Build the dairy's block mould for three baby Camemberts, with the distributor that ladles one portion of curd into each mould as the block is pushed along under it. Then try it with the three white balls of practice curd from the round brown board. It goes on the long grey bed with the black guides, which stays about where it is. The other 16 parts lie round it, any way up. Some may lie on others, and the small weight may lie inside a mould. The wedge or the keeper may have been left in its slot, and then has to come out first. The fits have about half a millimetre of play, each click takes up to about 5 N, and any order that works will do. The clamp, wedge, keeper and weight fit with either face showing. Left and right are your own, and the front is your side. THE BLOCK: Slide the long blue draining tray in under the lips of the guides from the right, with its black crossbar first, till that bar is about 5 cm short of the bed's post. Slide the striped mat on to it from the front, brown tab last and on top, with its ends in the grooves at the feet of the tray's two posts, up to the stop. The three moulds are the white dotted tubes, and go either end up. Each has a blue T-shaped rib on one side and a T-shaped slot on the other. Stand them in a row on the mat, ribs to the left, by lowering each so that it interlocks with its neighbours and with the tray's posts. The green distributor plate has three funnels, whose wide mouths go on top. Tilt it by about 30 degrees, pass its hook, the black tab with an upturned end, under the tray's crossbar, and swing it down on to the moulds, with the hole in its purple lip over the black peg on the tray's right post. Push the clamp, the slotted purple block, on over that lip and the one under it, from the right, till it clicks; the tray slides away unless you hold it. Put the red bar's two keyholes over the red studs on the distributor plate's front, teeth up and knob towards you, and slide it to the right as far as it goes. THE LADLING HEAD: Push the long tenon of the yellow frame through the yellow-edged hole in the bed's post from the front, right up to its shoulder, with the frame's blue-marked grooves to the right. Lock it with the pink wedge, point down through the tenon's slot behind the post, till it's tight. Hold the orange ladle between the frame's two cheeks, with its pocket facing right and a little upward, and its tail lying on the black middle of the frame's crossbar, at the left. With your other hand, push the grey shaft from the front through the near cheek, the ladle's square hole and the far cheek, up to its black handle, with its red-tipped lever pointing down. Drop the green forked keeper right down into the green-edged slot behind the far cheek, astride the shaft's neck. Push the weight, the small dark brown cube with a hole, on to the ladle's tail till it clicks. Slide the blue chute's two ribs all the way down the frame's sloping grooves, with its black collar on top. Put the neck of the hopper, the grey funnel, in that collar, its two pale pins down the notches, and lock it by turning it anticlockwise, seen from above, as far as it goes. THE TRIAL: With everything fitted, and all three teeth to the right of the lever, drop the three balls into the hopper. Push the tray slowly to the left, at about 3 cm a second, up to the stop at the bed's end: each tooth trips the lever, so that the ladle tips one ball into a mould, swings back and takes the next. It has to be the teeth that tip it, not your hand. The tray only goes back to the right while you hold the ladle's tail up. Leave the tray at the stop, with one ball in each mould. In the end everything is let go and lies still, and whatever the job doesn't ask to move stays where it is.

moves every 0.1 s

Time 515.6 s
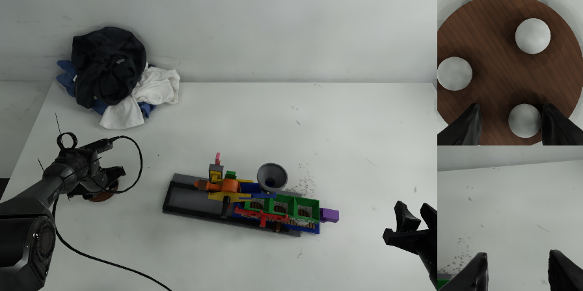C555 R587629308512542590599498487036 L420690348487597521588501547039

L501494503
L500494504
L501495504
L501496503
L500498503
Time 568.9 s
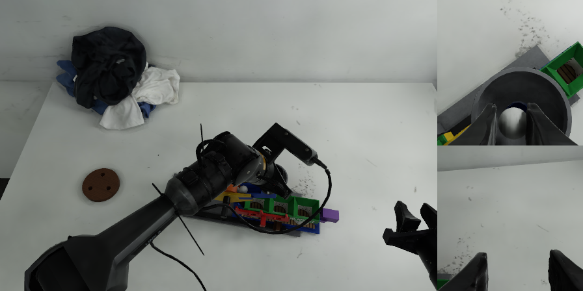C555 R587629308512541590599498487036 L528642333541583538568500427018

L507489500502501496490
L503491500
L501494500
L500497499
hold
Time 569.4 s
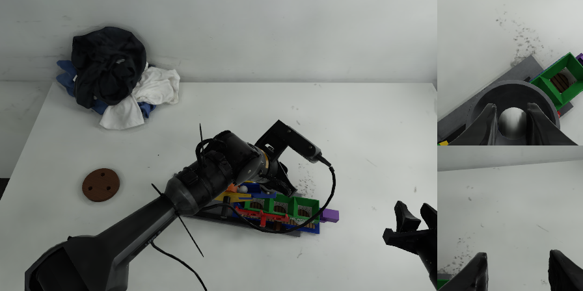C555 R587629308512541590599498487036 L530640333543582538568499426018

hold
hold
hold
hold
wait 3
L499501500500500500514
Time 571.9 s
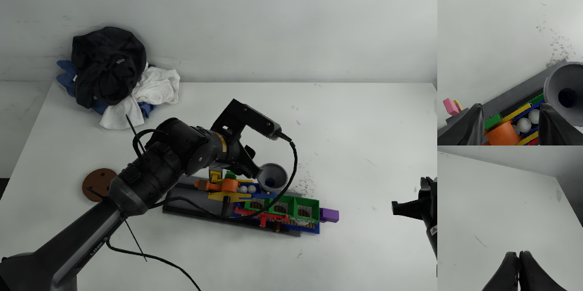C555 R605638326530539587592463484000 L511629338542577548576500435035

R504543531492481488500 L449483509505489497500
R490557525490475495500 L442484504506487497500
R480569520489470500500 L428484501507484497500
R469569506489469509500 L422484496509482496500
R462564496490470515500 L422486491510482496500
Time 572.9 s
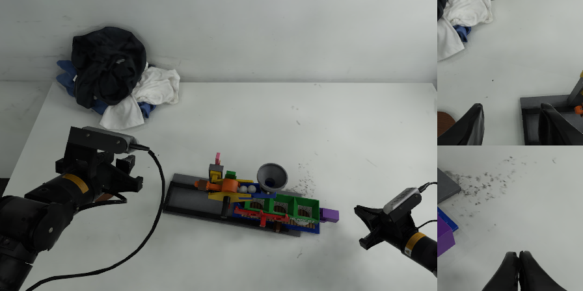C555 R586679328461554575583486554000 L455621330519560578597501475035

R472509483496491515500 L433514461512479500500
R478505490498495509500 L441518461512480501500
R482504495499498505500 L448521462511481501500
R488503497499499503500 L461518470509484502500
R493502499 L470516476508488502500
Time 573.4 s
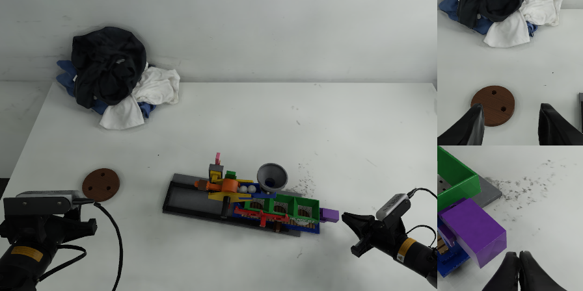C555 R578681324449550569580498560000 L430628312494545589600503505035

R497501499 L481510484506491500500
R498501499 L484508488505493501500
L492504494503496500500
L496501498
hold
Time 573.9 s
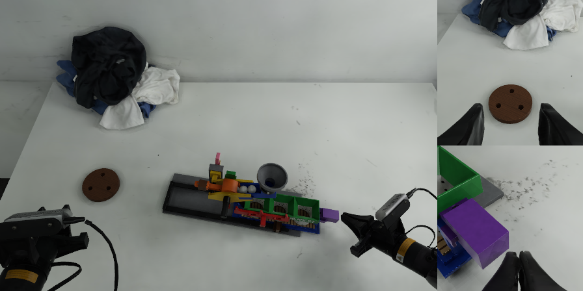C555 R578681324448550569580499560000 L426631308487540591599504512035

hold
hold
hold
hold
hold
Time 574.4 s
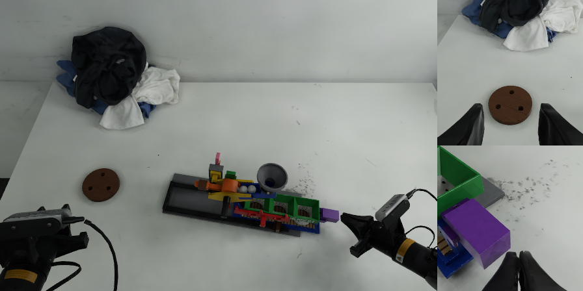C555 R578681324448550569580499560000 L426631308487540591599504512035

hold
R499500499
R498500499
R496500498
R495500498
R494500499
R493499501
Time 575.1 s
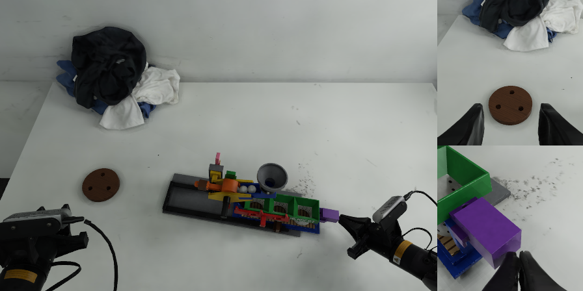C555 R576682323448550569580500560000 L426631308487540591599504512035

R495498502
R495498502
R493499502
R494499501
R493499500
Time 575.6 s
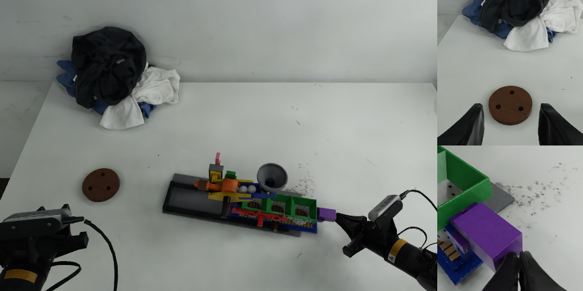C555 R574681324448549570580501559000 L426631308487540591599504512035

R493500500
R494500500
R494500501
R493500501
R494499500
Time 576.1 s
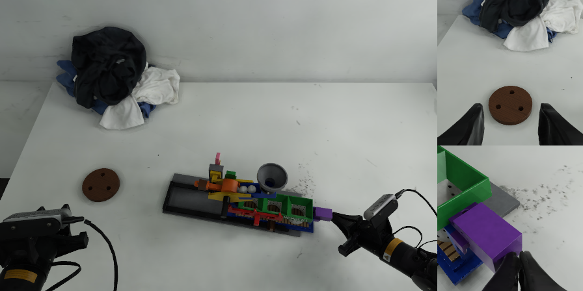C555 R571681325448549570581501559000 L426631308487540591599504512035

R493499500
R491499500
R491499500
R490499500
R489499500
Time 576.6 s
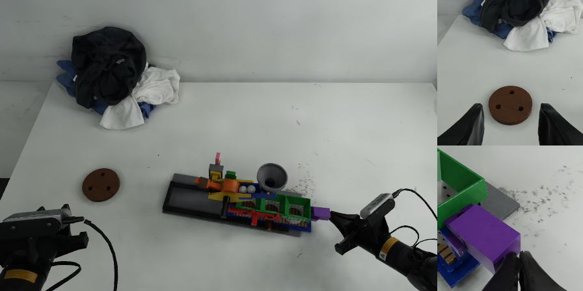C555 R570682326450550571582501557000 L426631308487540591599504512035

R490498499
R488498499501497499500
R488498499501497499500
R490498499
R489498500
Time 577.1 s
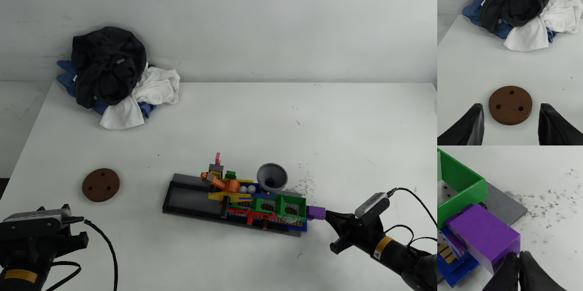C555 R568682326450550571582501558000 L426631308487540591599504512035

R489498500
R491499500
R491499500
R491499500
R492499500
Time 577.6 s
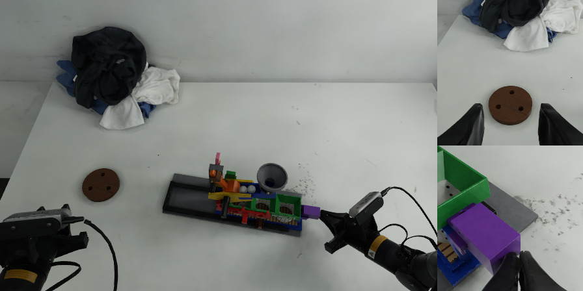C555 R564681326449549570581501559000 L426631308487540591599504512035

R492499500
R492499500
R493499500
R493499500
R493499501
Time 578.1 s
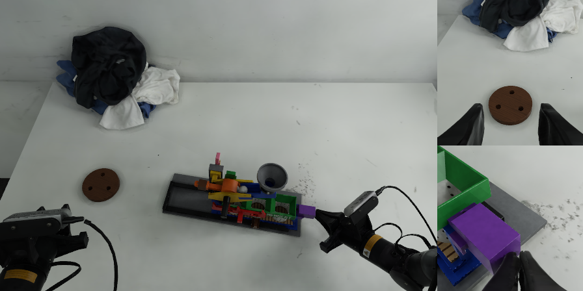C555 R561681327448549570580501559000 L426631308487540591599504512035

R494499500
R496499500
hold
hold
hold
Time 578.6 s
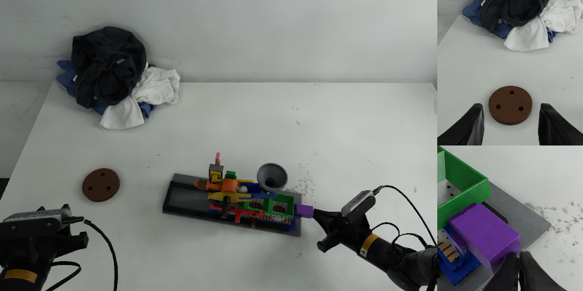C555 R560681327448550570581501559000 L426631308487540591599504512035

hold
hold
hold
hold
hold
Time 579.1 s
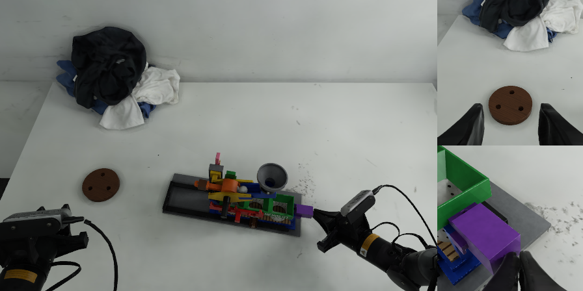C555 R560681327449550570580499560000 L426631308487540591599504512035

hold
R498501501500501501500
R496501503
R493501503
R492501503
R492502503
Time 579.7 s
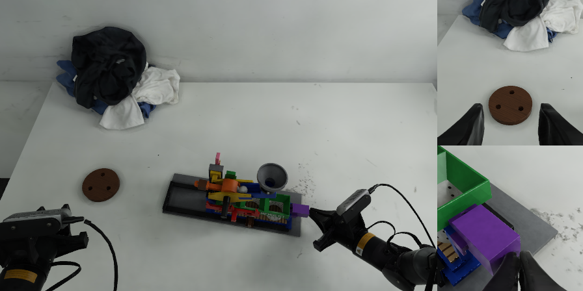C555 R557681328448549570580499560000 L426631308487540591599504512035

R493502502
R493502502
R492502502
R490501502
R490501502
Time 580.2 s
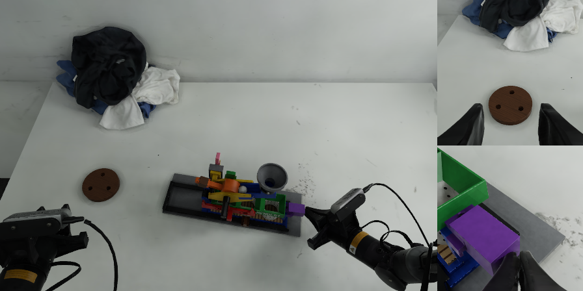C555 R555681328450550570581500558000 L426631308487540591599504512035

R490501502
R490500502
R490500502
R490500502
R490500503
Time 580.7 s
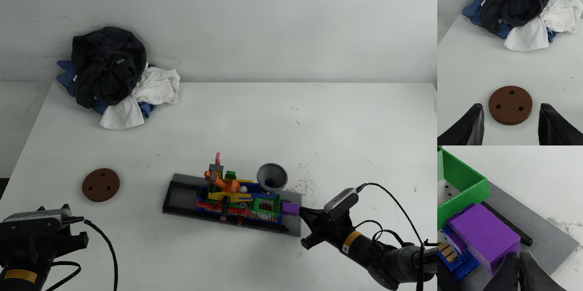C555 R551681329449550570581500558000 L426631308487540591599504512035

R490500503
R490500504
R491500504
R491500505
R491500505
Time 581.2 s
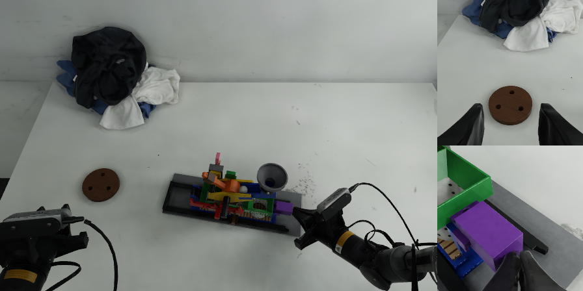C555 R547681328449550570581500559000 L426631308487540591599504512035

R491500506
R492500506
R492500506
R492500506
R492500506
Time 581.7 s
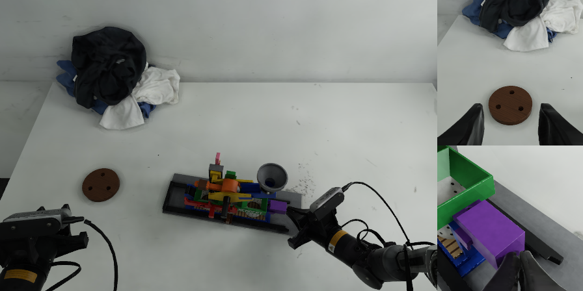C555 R544681329449550570580500559000 L426631308487540591599504512035

R492500506
R492500507
R491501507500500501500
R491501507
R490500507
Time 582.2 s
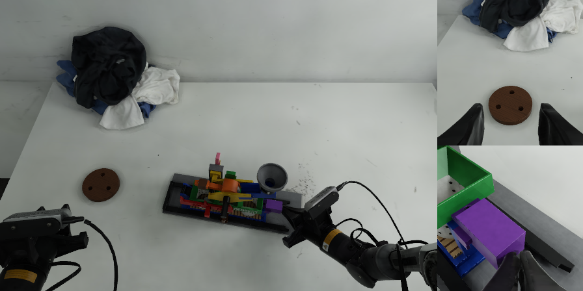C555 R541682330449551570581500559000 L426631308487540591599504512035

R489499507
R489499506
R489498506
R488498506
R487498506
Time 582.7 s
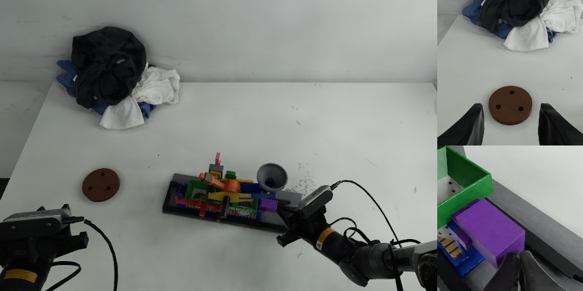C555 R538682330449551570581501559000 L426631308487540591599504512035

R487499506
R488499507
R489499507
R489499506
R489499506
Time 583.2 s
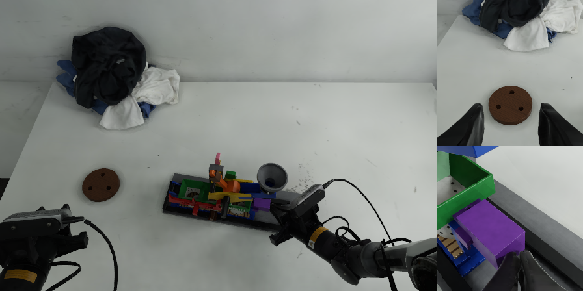C555 R534681331449551569580500559000 L426631308487540591599504512035

R490499507
R490500507
R493500506
R496500506
R497499506
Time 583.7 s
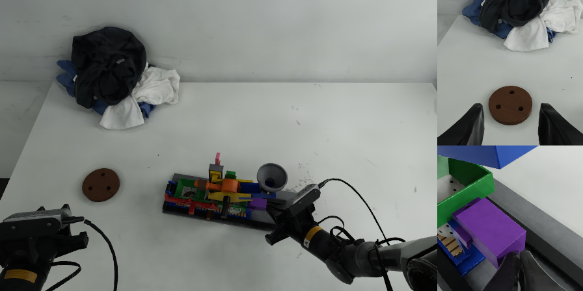C555 R532682331449551569581500559000 L426631308487540591599504512035

R497498505
R496498505
R496498506
R497498505
R497498504
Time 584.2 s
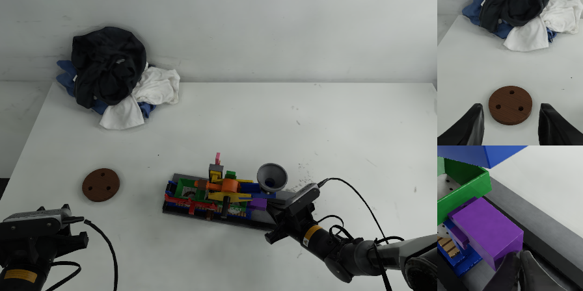C555 R532682332450552569581500558000 L426631308487540591599504512035

R497497503
R497497502
R497496502
R507498500501500500500
R518501499500501500500
R528495501501504499500
R537490503501507498500
R546475508502513496500
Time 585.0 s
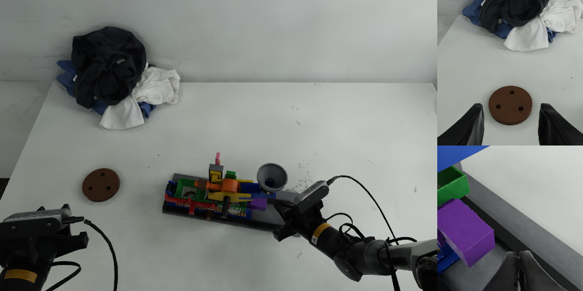C555 R538679334452550572582497556000 L426631308487540591599504512035

R554464513503518494500
R560457509503522494500
R564454507503524495500
R565450499503525497500
R565449493502525499500
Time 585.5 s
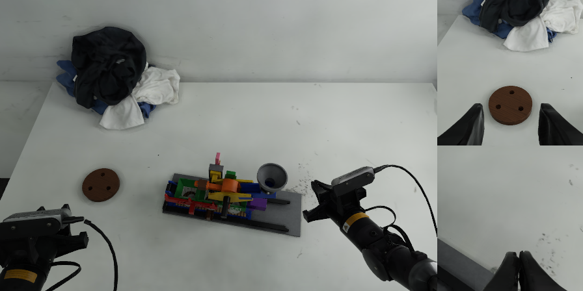C555 R557662337474547584593488535000 L426631308487540591599504512035

R562451481501525501500
R559452473501524502500
R553456462500523505500
R549458454500522506500
R538466451500519507500
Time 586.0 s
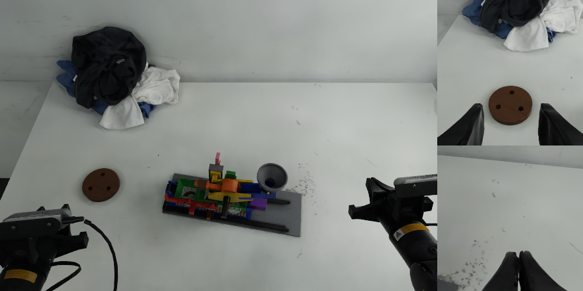C555 R580638325502543590599489503000 L426631308487540591599504512035

R529474451500516508500
R520483459500513508500
R514489466500510506500
R509492475500507506500
R507497480500506505500
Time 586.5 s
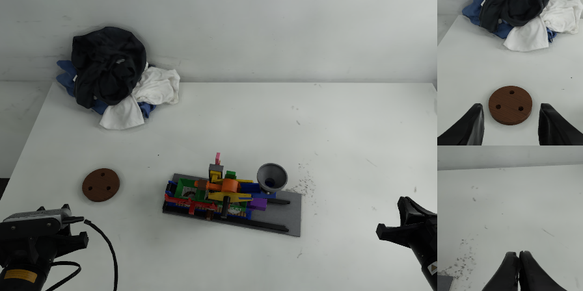C555 R586630311511541591599496490000 L426631308487540591599504512035

R506499487499504503500
R504500493500503502500
R504501496499502502500
R503501497
R504501498
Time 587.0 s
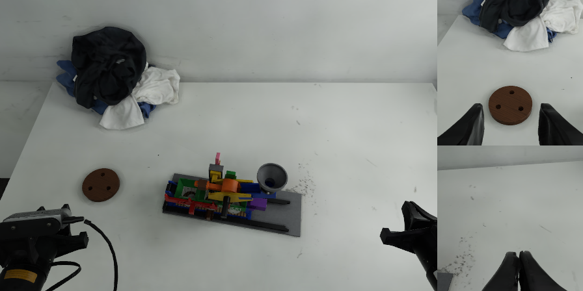C555 R586629309511542590599497489000 L426631308487540591599504512035

R503502498
R503501498
R501501499
hold
hold
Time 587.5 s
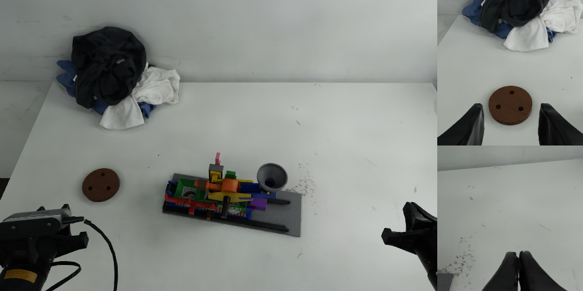C555 R587630308512542590599499488000 L426631308487540591599504512035

hold
hold
hold
hold
hold
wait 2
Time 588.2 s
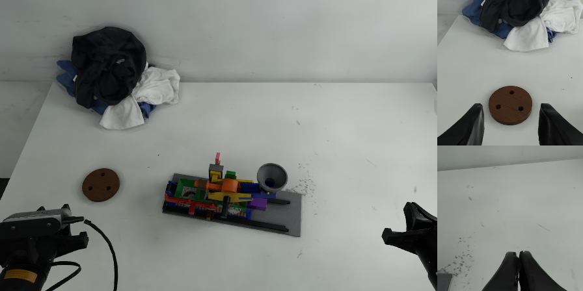C555 R587630308512542590599499487000 L426631308487540591599504512035

hold
hold
hold
hold
hold
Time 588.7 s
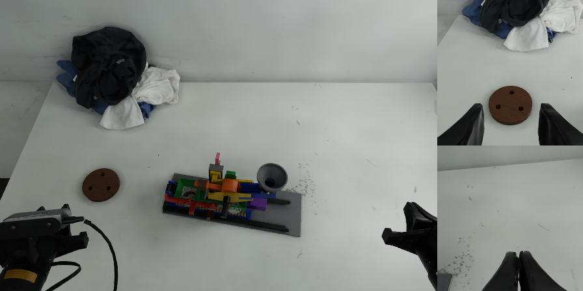C555 R587630308512542590599499487000 L426631308487540591599504512035

done
